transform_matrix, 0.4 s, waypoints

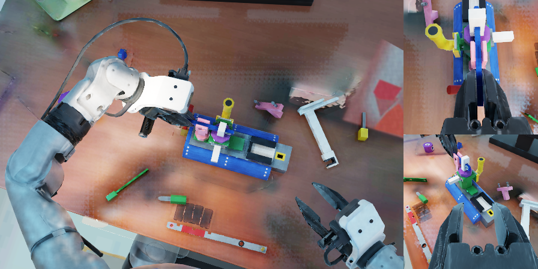R 222 -136 183, 54 77 -35, 82 -57 -1, 32. L 306 84 107, -4 -75 -66, -100 2 4, 6. Camera 97 3 961, 22 6 -97, 26 -96 0
right matrix: 0.204 0.819 0.537 0.222 0.282 -0.574 0.768 -0.136 0.937 -0.006 -0.349 0.183; gripper: 0.032
left matrix: 0.021 -0.999 -0.041 0.306 -0.666 0.017 -0.746 0.084 0.746 0.043 -0.665 0.107; gripper: 0.006

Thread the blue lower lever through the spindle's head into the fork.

right matrix: 0.201 0.820 0.536 0.222 0.283 -0.573 0.769 -0.136 0.938 -0.003 -0.347 0.183; gripper: 0.033
left matrix: 0.018 -0.999 -0.040 0.306 -0.665 0.019 -0.747 0.083 0.747 0.040 -0.664 0.107; gripper: 0.000
